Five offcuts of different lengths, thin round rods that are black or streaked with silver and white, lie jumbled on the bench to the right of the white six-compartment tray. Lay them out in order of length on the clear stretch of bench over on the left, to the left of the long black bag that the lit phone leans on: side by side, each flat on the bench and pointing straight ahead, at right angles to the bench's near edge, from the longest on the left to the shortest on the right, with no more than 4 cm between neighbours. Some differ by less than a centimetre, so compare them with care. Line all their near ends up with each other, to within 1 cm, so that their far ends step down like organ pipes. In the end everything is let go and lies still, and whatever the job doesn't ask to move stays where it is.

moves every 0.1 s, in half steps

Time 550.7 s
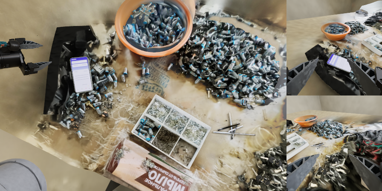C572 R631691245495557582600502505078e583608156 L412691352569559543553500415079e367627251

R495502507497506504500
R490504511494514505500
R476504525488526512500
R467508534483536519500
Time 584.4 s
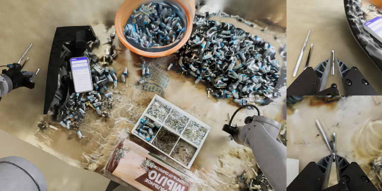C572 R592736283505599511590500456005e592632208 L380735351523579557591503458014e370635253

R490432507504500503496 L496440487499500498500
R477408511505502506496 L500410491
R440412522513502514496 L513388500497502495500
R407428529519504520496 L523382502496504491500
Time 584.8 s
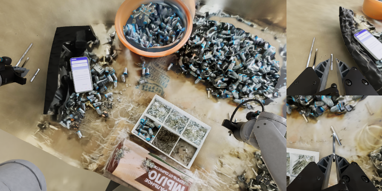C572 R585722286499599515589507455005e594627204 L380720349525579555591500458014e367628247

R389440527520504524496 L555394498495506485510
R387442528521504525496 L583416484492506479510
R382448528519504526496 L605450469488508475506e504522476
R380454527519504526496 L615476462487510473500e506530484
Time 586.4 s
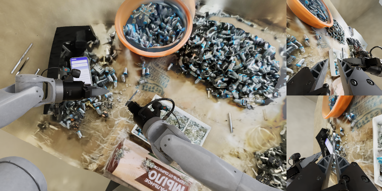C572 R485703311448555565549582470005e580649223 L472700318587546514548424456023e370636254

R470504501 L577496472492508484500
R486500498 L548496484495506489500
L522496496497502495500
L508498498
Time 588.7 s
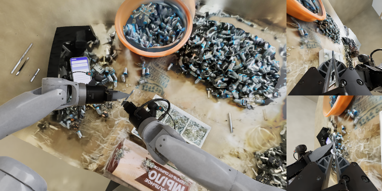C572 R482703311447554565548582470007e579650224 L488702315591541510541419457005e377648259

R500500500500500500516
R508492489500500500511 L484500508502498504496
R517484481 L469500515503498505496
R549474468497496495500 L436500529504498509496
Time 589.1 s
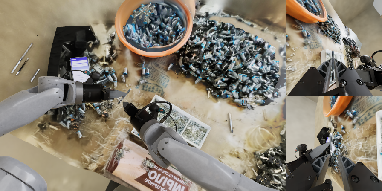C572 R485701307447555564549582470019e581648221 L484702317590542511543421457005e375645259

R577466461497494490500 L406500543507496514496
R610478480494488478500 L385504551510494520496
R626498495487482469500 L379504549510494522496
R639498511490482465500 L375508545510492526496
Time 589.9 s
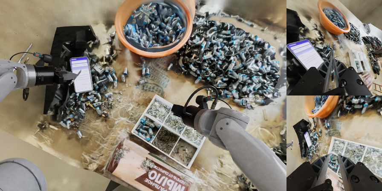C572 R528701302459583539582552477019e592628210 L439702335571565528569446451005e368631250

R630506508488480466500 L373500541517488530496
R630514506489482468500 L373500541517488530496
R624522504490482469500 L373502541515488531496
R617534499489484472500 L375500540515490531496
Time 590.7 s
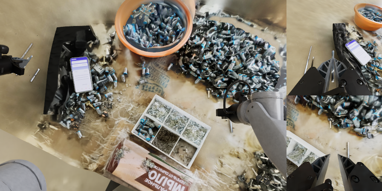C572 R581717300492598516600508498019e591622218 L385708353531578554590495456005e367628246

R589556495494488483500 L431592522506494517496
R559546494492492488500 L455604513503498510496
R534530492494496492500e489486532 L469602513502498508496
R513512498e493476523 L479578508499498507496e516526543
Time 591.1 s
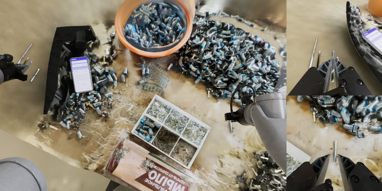C572 R591725299499599512600501503019e589622223 L377726355524578557591502459005e369629256

R510496502 L486548507e515530522
R503494505 L497518508
L499506503
hold
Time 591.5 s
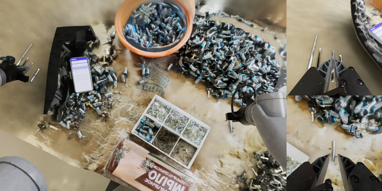C572 R592725299500599512600499504019e589621225 L375732356523579557591503459005e370633259

hold
hold
R499508503 L502510499
R499518507 L501520502
R497542508498502501500 L501526502
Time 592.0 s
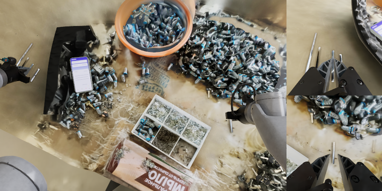C572 R593727301500599513600499503019e588622227 L375735356523579557591504458005e371635259

R496558511 L502524504
R494556505e477518535 L504512503502500499514
R494544501e481510529 L503502501502500499509
R499526498 L500500500500500500505
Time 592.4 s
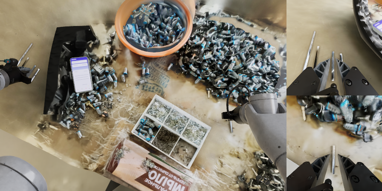C572 R592736303500599512600500503019e584625232 L376737356523579557591504458014e372638260

R497518499
R497514495498502501480
R498508496500500500480
R498504496500500500493
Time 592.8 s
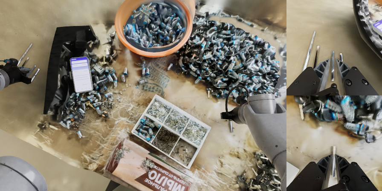C572 R592738303500599512600500503005e583627233 L376737356523579557591504458014e372638260

R498502496e498494505
R500502496e498494505
R500502496
R498502496
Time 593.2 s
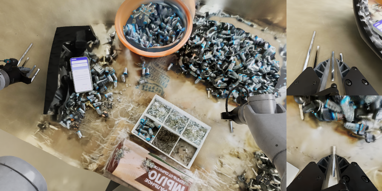C572 R592738303500599512600500502005e583625233 L376737356523579557591504458014e372637259

R498502496
R498502496
R498502496
R498502496
R498502496
R499488498 L496488491
R499472498 L492476484
R495438504502502504496 L500438482
R486412507505504506496 L512410483497502499500
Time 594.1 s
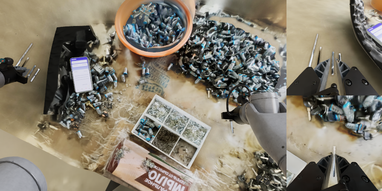C572 R591733301499599510600501502005e585622232 L375731354523578558591503460014e369631257

R453410518511512514496 L534392488496506495500
R419420521513518523496e517452472 L542384491497504493500
R401430521514518529496e513460476 L566398486496504487510
R402432523516518528496 L587414478494506478510
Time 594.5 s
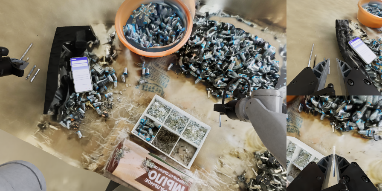C572 R572715305483596521597520490005e589613225 L387707351531579552590493456020e366626246

R395442522514520529496 L605448465490508474506e501524466
R390448520515520531496 L614474460488508475500e504530476
R386456522515518531496 L622486459489510472500
R385464520514518529496 L620492455488510470500
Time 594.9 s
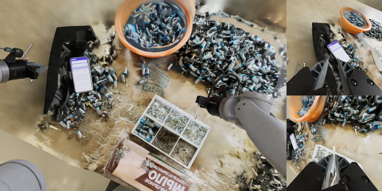C572 R549705310466587535588542479005e590613221 L411702342550576542583472453023e367630242

R380478518512518530496 L619496451486510471500
R376488515512518530496 L620496453487510473500
R375498516512518530496 L621496452486510471500
R371502514510516531496 L621498451484510472500
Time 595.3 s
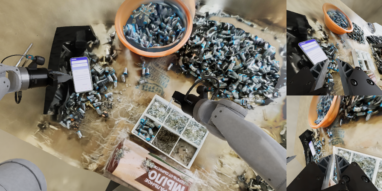C572 R525702315455574550573562472005e589618224 L435701332568567531572450452023e367632244

R369504514509516529496 L620496453487512473500
R367502515511516528496 L620494453487512473500
R372502511511514528496 L619496451485510474500
R380504509509512527496 L621496451487510473500
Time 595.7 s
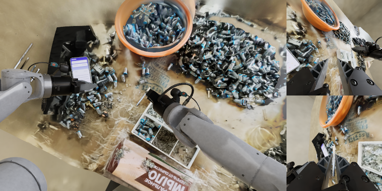C572 R500702320450560562555578470005e584628231 L460700323582554520556431454023e369634250

R413504504505508520496 L612496452487512473500
R441502502504504513496 L605498456486512476500e516506561
R475500503503504505496 L575498471492508484500e515512540
R492502502 L547498482496504491500
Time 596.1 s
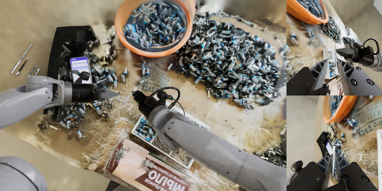C572 R490702320447555565548582470005e580634234 L478700315590542510542420457023e371636259

L523496493
L509496496
L502500499
hold
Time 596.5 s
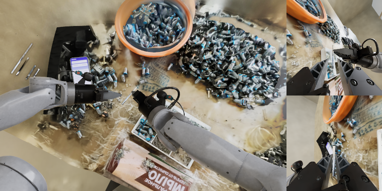C572 R490702320447554565548582470005e580634234 L480699314591541510541419457023e372639259

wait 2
L507504501
L516508501
L528512502
L535516503
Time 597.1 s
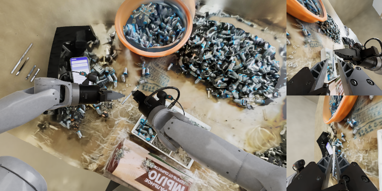C572 R490702320447554565548582470005e580634234 L484701315590541510541420457023e374642260

L532512502
L526508503501502497500
L512504503502502499477
L504498503500500500477
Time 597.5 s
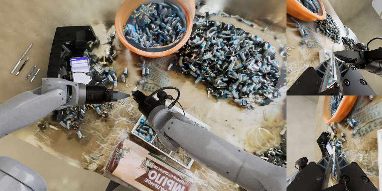C572 R490702320447554565548582470005e580634234 L488703315591541509540419457008e377648260

L500498500500500500490
hold
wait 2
R500498500500500500516
R500498500500500500516
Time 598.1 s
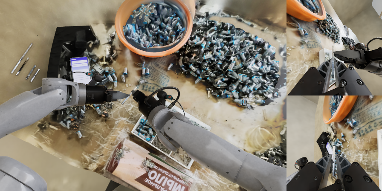C572 R490702320448554565548582470014e581634234 L488703315591541510541419457005e376647260

R508490489500500500540 L484500508501500502496
R518482478500500500540 L469500513502498504496
R537464462500500500540 L432500533505496511496
R550454447500500500527 L401500543507496514496
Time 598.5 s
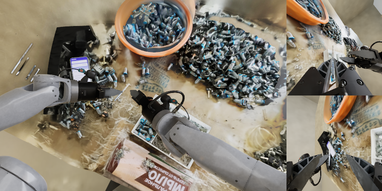C572 R494697314447554565548583470069e585631228 L479702320589544512544422455005e374640260

R557448444500500500514 L380502551510494520496
R558450441 L374506548510492524496
R548460457 L372506544509492527496
R536472469 L370506543511490528496
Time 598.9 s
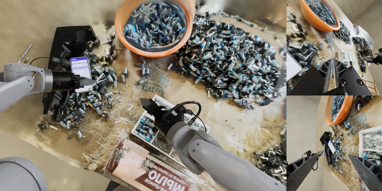C572 R503688303446554565548583470077e592624215 L454702330580557520559435451005e369629257

R520484486 L369502546514486529496
R509494496 L370502543514486529496
L369500541516486528496
L370500539517488530496
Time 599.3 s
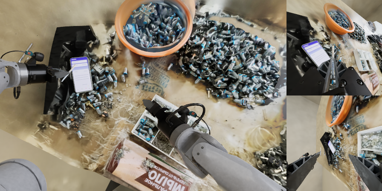C572 R505687302447554565548583470077e593623212 L427702338563570533575456450005e367629248

L370500539515488531496
L371500540515486531496
L370502539517486530496
L370504539517488530496
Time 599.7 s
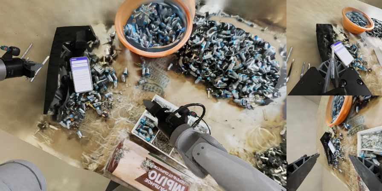C572 R505687302447554565548583470077e593623211 L404702346546577545585478452005e366628244

L375522536513488527496
L382538537512490525496
L403570529507492519496
L424590526504494513496e509514551
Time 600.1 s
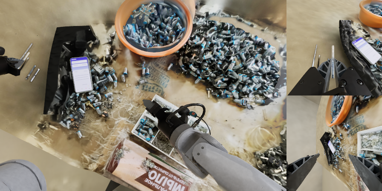C572 R505687302447554565548583470077e593623211 L379713354528578556590499457005e367628249

L440602518503496510496e515518564
L453602518501496506496
L466576512498498505496
L476548514
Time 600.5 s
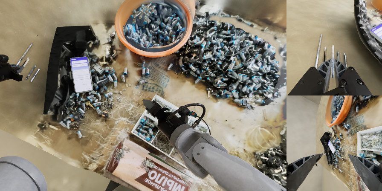C572 R505687302447554565548583470077e593623211 L370730357524579556591503458005e370632260

L490520511
L498504505
hold
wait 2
L500512500
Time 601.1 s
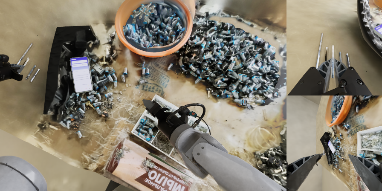C572 R505687302447554565548583470077e593623211 L369732358523579557591503458005e372635261

L500522500
L501526497
L502524499
L502516499500500500514
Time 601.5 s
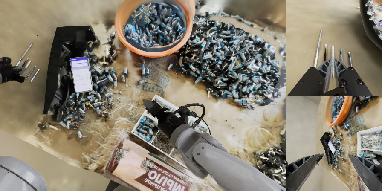C572 R505687302447554565548583470077e593623211 L369736358523579557591503458006e373639262

L502506499500500500509
L500500500500500500505
hold
hold
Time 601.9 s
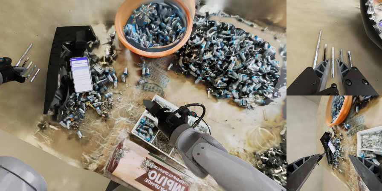C572 R505687302447554565548583470077e593623211 L369737358523579557591503458014e373639262

hold
L496490491
L492478484
L492456479503500505540
L499464485502500508540
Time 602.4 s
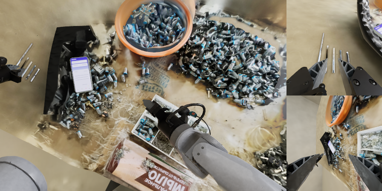C572 R505687302447554565548583470077e593623211 L368730356522578559591505459037e370631258

L507456479501504511540
L513430480504500513532
L515414481505500515519
L512430488507500510507
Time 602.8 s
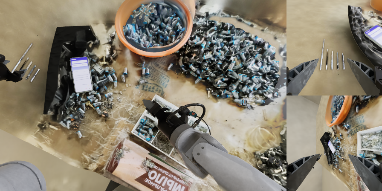C572 R505687302447554565548583470077e593623211 L371717353515578560590515459077e366625249

L508454494505500506500e499520447
L503480496e500524469
L505486506
L502496504
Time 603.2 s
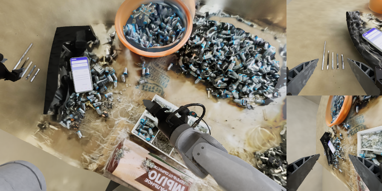C572 R505687302447554565548583470077e593623211 L372713352513578561590517459078e366627243

hold
hold
hold
hold
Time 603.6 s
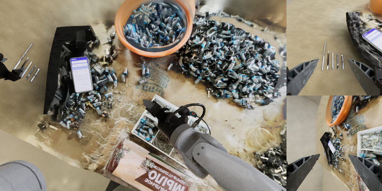C572 R505687302447554565548583470077e593623211 L372712352513578562590517459078e366627243

hold
hold
hold
hold
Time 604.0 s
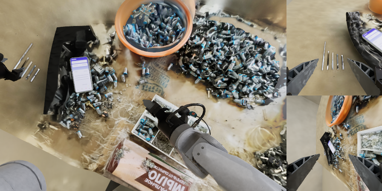C572 R505687302447554565548583470077e593623211 L372713352513578562590517459078e366627243

hold
hold
hold
hold
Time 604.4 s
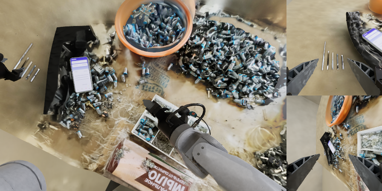C572 R505687302447554565548583470077e593623211 L372713352513578562590517459078e366627243

done
